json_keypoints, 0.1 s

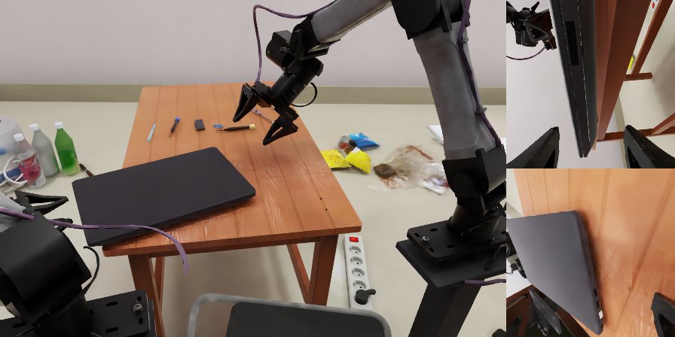R 377 -51 80, -6 69 -72, -3 -73 -69, 89. L 282 346 10, 36 -93 -7, 1 8 -100, 45. Camera -354 182 465, 80 -26 -54, -30 -95 1
{"right": {"points": [384.5, -133.9, 166.7, 378.7, -12.0, 117.2, 375.6, -90.8, 42.6]}, "left": {"points": [238.6, 457.4, 18.9, 282.3, 348.5, -22.2, 281.9, 343.3, 42.7]}}

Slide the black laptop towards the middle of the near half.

{"right": {"points": [381.8, -118.7, 201.0, 390.7, -9.6, 127.4, 383.1, -102.5, 70.1]}, "left": {"points": [267.9, 472.5, 42.9, 301.3, 365.8, -11.8, 277.7, 348.5, 47.9]}}
